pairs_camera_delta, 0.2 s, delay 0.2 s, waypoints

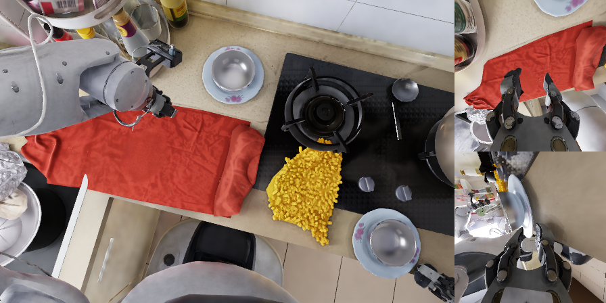R 489 298 740, -63 -51 58, 35 48 80, 24. L -150 -104 697, 15 4 99, 87 47 -15, 43. Camera 807, 0 -16 -99

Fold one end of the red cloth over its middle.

R: position x=+6 y=+5 z=-9 rotation rx=-0.1 ry=+0.1 rz=+0.0 grip=+1 | L: position x=-23 y=+16 z=-3 rotation rx=+0.3 ry=+0.7 rz=-1.9 grip=+1
